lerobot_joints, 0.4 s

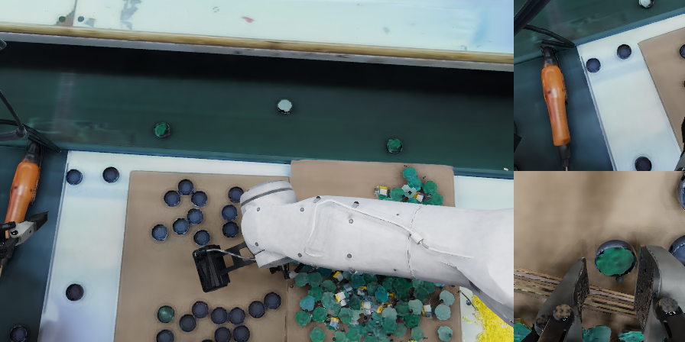R joints -2 -79 -34 -84 -28 -25 49, 335 -22 -2, -2 5 -100, 93 38 0, 33. L joints 109 -79 -122 -133 52 -30 -61, 356 348 210, 77 -22 -60, -29 -96 -3, 120. Camera 229 -13 928, 25 2 -97, 7 -100 0
{"right_j1.pos": -1.9, "right_j2.pos": -79.4, "right_j3.pos": -34.3, "right_j4.pos": -84.2, "right_j5.pos": -28.1, "right_j6.pos": -25.2, "right_j7.pos": 49.2, "right_grip.pos": 27, "left_j1.pos": 109.1, "left_j2.pos": -79.1, "left_j3.pos": -121.7, "left_j4.pos": -132.7, "left_j5.pos": 52.4, "left_j6.pos": -30.3, "left_j7.pos": -60.9, "left_grip.pos": 100}

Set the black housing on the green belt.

{"right_j1.pos": -1.6, "right_j2.pos": -78.5, "right_j3.pos": -33.9, "right_j4.pos": -84.7, "right_j5.pos": -28.5, "right_j6.pos": -25.4, "right_j7.pos": 48.5, "right_grip.pos": 36, "left_j1.pos": 109.1, "left_j2.pos": -79.1, "left_j3.pos": -121.7, "left_j4.pos": -132.7, "left_j5.pos": 52.4, "left_j6.pos": -30.3, "left_j7.pos": -60.9, "left_grip.pos": 100}
